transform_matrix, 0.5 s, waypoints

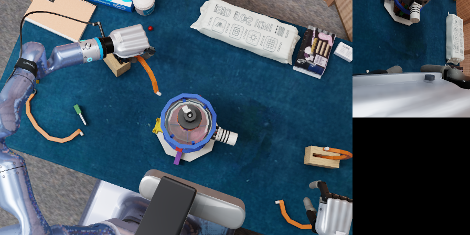R 317 -349 294, 37 57 -73, 87 7 50, 29, tips -23 81 133, -28 128 133, -29 84 76, -47 87 73, -63 88 64. L 522 209 205, -26 -30 -92, 65 -76 6, 12, tips 31 93 129, 37 124 129, 36 85 76, 53 87 71, 71 91 66. Camera 214 -22 1363, 16 6 -99, 35 -94 0
right matrix: -0.335 0.866 0.372 0.317 0.817 0.069 0.573 -0.349 0.470 0.496 -0.730 0.294; gripper: 0.029; thumb: -0.023 0.081 0.133; index: -0.028 0.128 0.133; middle: -0.029 0.084 0.076; ring: -0.047 0.087 0.073; little: -0.063 0.088 0.064
left matrix: 0.717 0.646 -0.262 0.522 0.575 -0.761 -0.300 0.209 -0.394 0.065 -0.917 0.205; gripper: 0.012; thumb: 0.031 0.093 0.129; index: 0.037 0.124 0.129; middle: 0.036 0.085 0.076; ring: 0.053 0.087 0.071; little: 0.071 0.091 0.066

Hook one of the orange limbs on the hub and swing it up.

right matrix: -0.626 0.749 0.219 0.350 0.578 0.257 0.775 -0.204 0.524 0.611 -0.593 0.332; gripper: 0.026
left matrix: 0.978 0.208 -0.001 0.431 0.203 -0.956 -0.210 0.146 -0.045 0.205 -0.978 0.325; gripper: 0.000
